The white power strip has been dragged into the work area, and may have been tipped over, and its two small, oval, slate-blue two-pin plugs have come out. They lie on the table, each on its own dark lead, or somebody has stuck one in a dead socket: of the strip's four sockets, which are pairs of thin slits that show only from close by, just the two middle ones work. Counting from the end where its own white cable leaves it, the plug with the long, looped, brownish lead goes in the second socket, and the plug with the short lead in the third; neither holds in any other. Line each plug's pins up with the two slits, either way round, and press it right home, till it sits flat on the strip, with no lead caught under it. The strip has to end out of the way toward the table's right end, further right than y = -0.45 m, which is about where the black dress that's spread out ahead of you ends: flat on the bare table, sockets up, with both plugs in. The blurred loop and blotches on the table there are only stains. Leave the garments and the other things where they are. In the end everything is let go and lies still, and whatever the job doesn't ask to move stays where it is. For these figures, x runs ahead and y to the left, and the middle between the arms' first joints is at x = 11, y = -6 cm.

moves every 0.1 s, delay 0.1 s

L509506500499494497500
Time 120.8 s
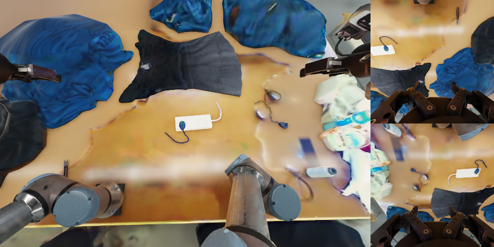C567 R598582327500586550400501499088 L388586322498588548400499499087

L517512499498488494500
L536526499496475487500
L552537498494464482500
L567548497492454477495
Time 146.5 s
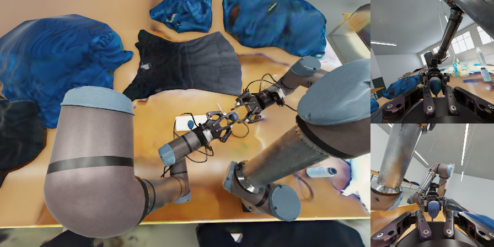C567 R549625309414499449452466581057 L548625308586500551548534419033

hold
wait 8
R509500505 L491500494
R518500510 L481500489
R537502522500501495500 L471507488486499505490
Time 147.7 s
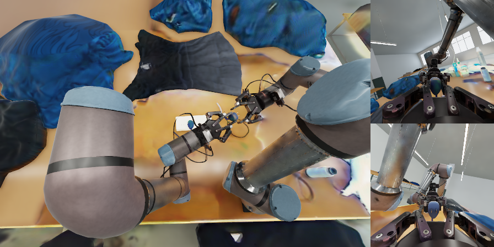C567 R549625310414499449452466581058 L547625308586501551548534419033

R552505532500501490500 L464514489472498509490
R553511535499505477510 L464523495456494514490
R549518536499509465510 L466530501446490518490
R542522534499514456517 L468535505440485521490
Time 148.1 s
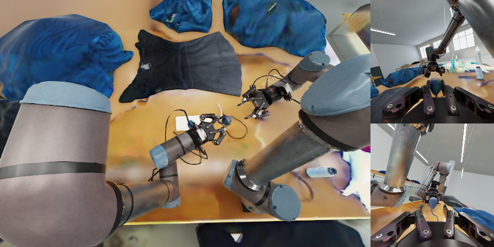C567 R560627317414509450450472582058 L540629305584520550548516414033

R537524533500518451517 L468538508437480523490
R534525532501523450514 L468539509438474524490
R532525531502527451514 L468538509438469526490
R529523529503527456512 L467538510440463528490
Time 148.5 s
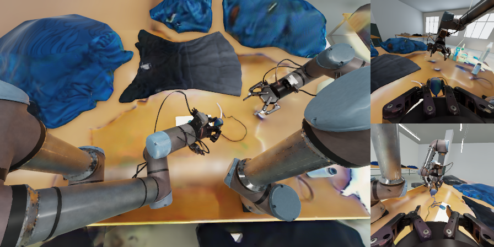C567 R569634325418544463455492589075 L534638307570558543560485422033

R526520527504527461511 L466537510442459531490
R521515522504523470507 L465538511446454534490
R517511517503519477506 L465539513449452536490
R511507511503513485500 L467545520457454535490
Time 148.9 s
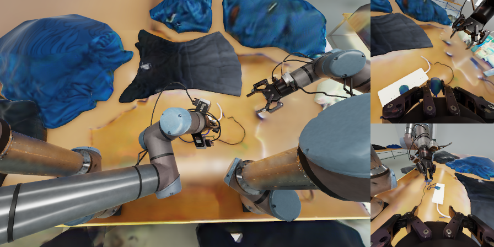C567 R574638330429567479471499596086 L528647310545585529582473450033

R507504506502508491500 L470552527465458533490
R504502503501504495500 L475554532475466527490
R502501501500502498500 L481555536482474521490
R502500501 L486548532488482515490
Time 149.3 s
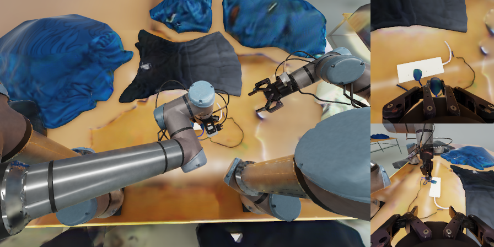C567 R576640332434574486479500598088 L521659315513599509599489489033

L490540528492487511490
L494527519495492507490
L497516512497495504490
L498508507499497502490
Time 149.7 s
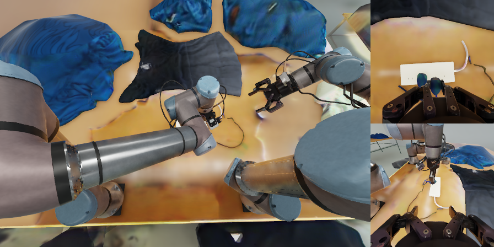C567 R576640333434574486480500598088 L518670322501600502600499502033

L499503504
L500501502
hold
hold
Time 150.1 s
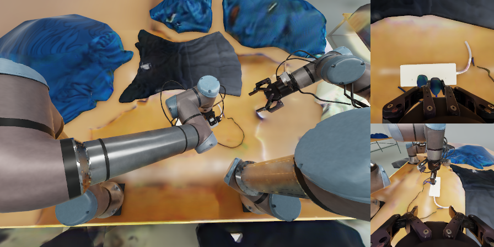C567 R576640333435574487480500598088 L518671323500600501600500504033

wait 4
L500503500
L500506501
L500508501
L499510501
L499510500
L499510500
